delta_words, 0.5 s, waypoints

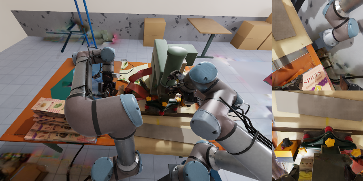R 250 507 450, 4 89 46, -100 3 2, 87. L -194 607 507, -7 81 -58, -50 -54 -68, 75. Camera 920, 1 73 68, 100 -2 0

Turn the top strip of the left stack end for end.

L right 8 down 102 away 51 tipnear 9 ccw 6 tipleft 28 close 2
